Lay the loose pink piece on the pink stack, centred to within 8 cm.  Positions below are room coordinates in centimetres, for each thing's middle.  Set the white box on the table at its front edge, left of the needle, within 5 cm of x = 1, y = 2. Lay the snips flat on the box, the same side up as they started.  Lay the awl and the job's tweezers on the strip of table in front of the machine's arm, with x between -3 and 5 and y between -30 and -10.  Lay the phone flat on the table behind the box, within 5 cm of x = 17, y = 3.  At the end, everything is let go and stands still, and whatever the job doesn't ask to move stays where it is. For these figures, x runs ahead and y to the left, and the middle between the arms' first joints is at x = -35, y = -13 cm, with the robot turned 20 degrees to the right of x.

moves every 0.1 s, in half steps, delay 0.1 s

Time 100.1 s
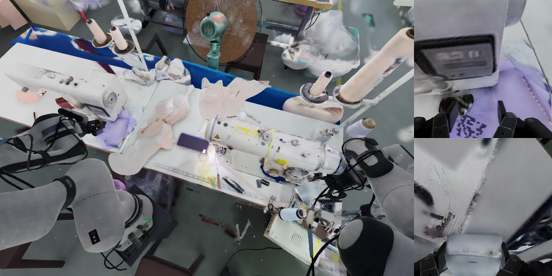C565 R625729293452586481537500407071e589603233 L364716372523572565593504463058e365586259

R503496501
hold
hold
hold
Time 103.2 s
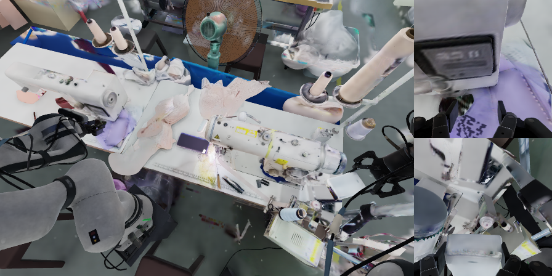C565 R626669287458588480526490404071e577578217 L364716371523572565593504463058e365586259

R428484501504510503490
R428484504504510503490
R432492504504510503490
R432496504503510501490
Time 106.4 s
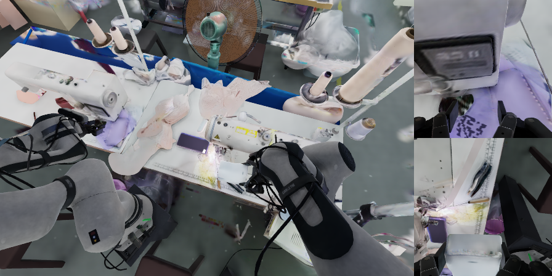C565 R530680297450586510481501402071e547560190 L364716372523572565593504463058e365586259

R469518509503506501490
R459524512501508502490
R434536516502508499490
R456526511502506499490
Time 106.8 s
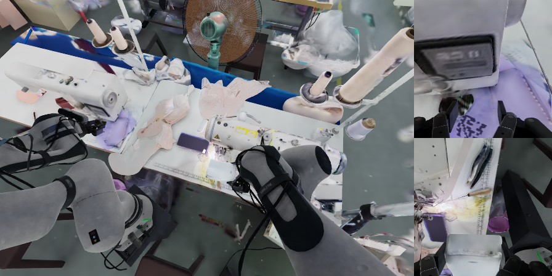C565 R520685299450586513477501403071e546561193 L364716372523572565593504463058e365586259

R467522510501506502490
R460528514501508502490
R439542520502508499490
R461526516
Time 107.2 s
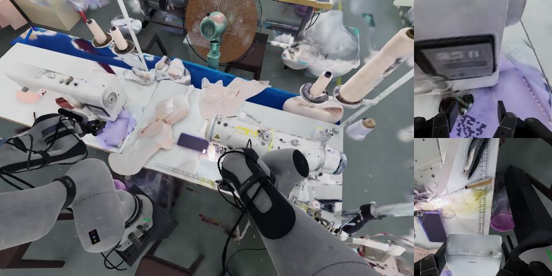C565 R510691302451586515472501404071e544562198 L364716372523572565593504463058e365586259

R472522516500504500490
R465530520501506502490
R447546523500506500490
R451550527502506499490
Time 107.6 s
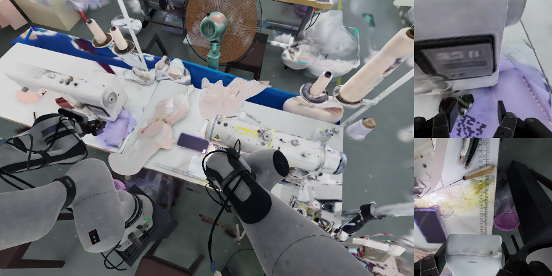C565 R502698305451586517469501405071e542565206 L364716372523572565593504463058e365586259

R462544531501506502490
R471536526
R473544525500504500490
R473546530
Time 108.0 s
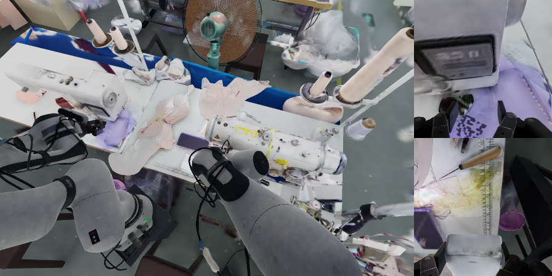C565 R494707310451585519466501406071e541571217 L364716372523572565593504463058e365586259

R476542528500504500490
R482546527
R488540524500500500490
R489544522
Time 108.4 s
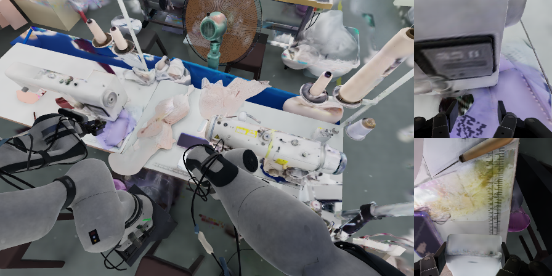C565 R489716315452585519464500407071e539577226 L364716372523572565593504463058e365586259

R494526514
R497518508
R497518504500502500490
R497526504
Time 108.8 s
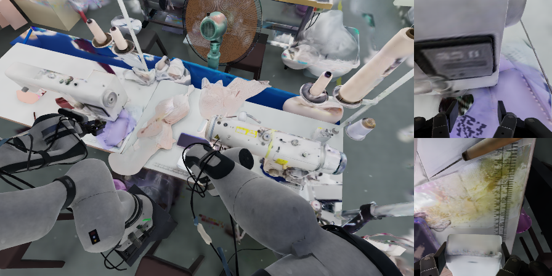C565 R488722318452586518464500407071e539582231 L364716372523572565593504463058e365586259

R496522506
R498510505
R499508503
R501514502
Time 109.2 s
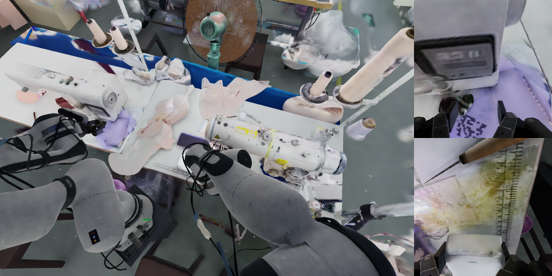C565 R487726318452586518464500407071e539584234 L364716372523572565593504463058e365586259

R499516503
R501514502
R501508502
hold
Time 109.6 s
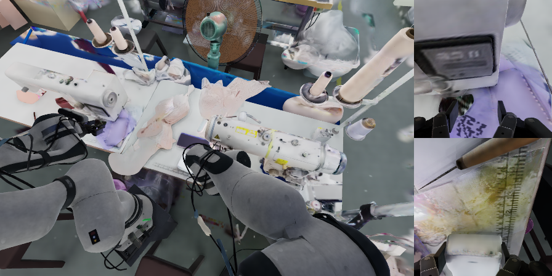C565 R487729318452586518464499407071e539586236 L364716372523572565593504463058e365586259

hold
hold
hold
hold
hold
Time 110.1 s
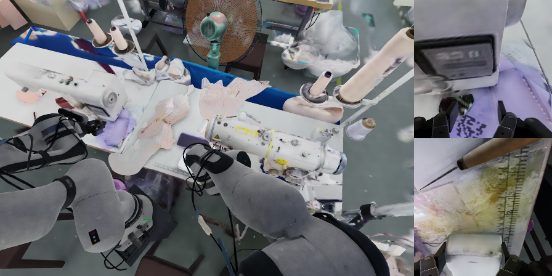C565 R487729318452586519464500407071e539586236 L364716372523572565593504463058e365586259

R500500500500500500519 L480512513500496496519
R500500500500500500519 L457526526501492493519
R505472497500500500519 L453540540502492495517
R511446495500500500513 L469544541503492496507
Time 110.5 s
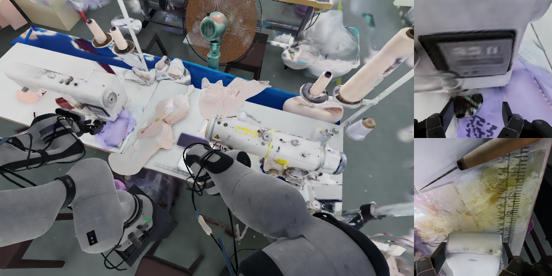C565 R488729319452586519463500407081e539585235 L359720375523571566594501467074e361590262

R517428485 L489542535501494497500
R518432477 L494536532500496500500
R518442470497498495500 L500526527
R518440466498498492500 L503520523
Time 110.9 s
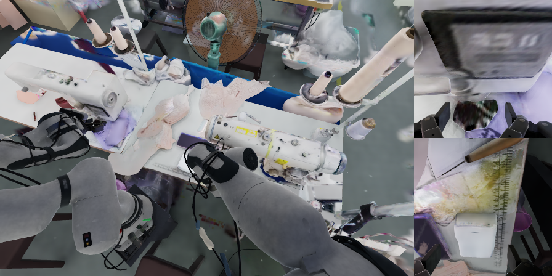C565 R490715316452586519464501407089e540577226 L356728382522570568595499470077e353602265

R511464474 L501510511
R517466471499500494500 L496504502
R529462469500498491500
R524460472499498494500
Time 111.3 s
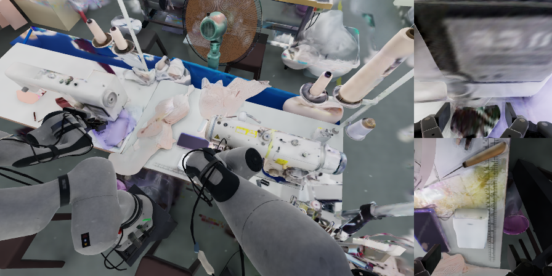C565 R494706311456588519465502407089e539570216 L357730384521571568596500470077e351606267

R523458470498498492500
R537466472498498488500
R536464470499498489500
R535460468498498492500
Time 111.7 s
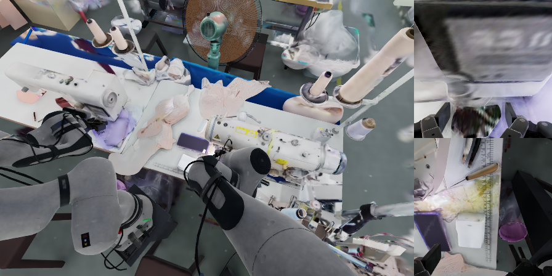C565 R500697306462590519466505406089e540565206 L356730384521571568596500470077e351606267

R546466472496498488500
R551466472495496487500
R550460470498496488500
R553464473498496488500
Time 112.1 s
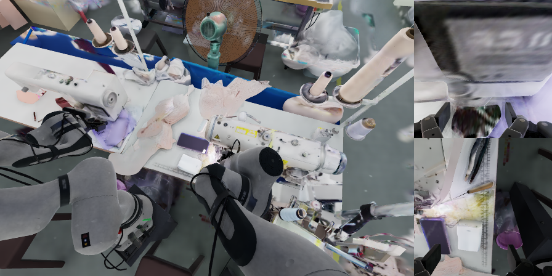C565 R509689301468593517469507405089e542561194 L356730384521571568596500470077e351605267

R560466472497496486500
R558464472496496484500
R560466472496498484500
R556470473495498487500
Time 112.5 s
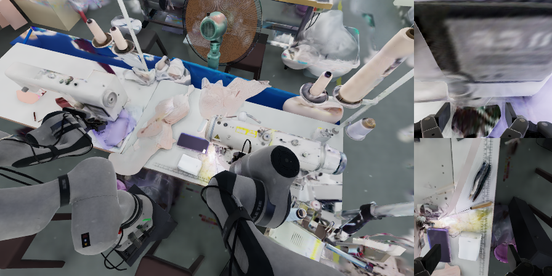C565 R521682296477596515473509404089e543559184 L356730384521571568596500470077e351605267

R536480483498498492500
R528486488499498494500
R527488486499498494500
R532484484498498492500
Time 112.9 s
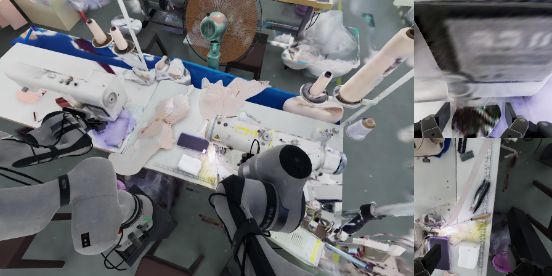C565 R528678293483598514476509403089e543559178 L356730384521571568596500470077e351605267

R525486487497498495500
R517492489497500495500
R517494494
R514490493
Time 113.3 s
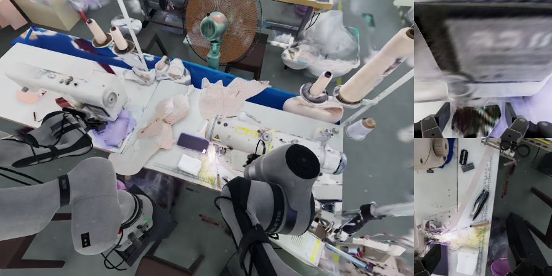C565 R533675292486598513477509403089e543559175 L356730384521571568596500470077e351605267

R513492491498500496500
R516494492
R514494493500500496500
R508494494
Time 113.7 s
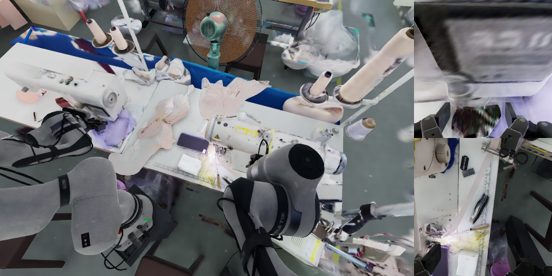C565 R536674291488599512478510403089e543559174 L356730384521571568596500470077e351605267

R504498494
R502500495
R503502496
hold
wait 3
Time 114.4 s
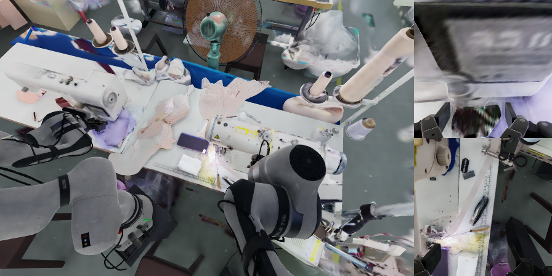C565 R536674290489599513478510403089e543559173 L356730384521571568596500470077e351605267

hold
hold
L500500500500500500460
L500500500500500500460
L500500500500500500460
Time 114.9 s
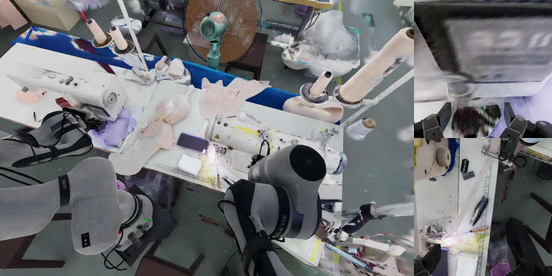C565 R536674290489599512478510403089e543559173 L356730384521571568596500470069e351605267

L500500500500500500460
L500500500500500500460
L500500500500500500460
L500500500500500500460
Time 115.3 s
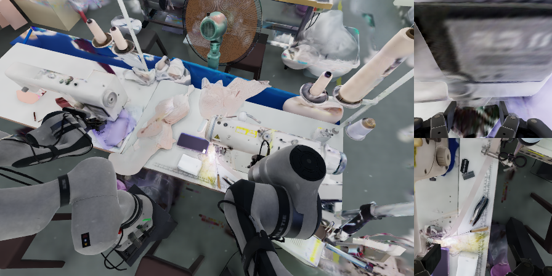C565 R536674290489599512478510403089e543559173 L356730384521571568596500470062e351605267

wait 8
L498492492
L496482484
L495476478
L494478476
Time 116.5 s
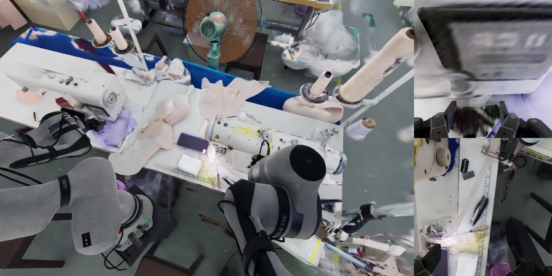C565 R536674290489599512478510403089e543559173 L356728382521571567596500470062e353602265

L494482476
L494482476
L497488486
L500496496
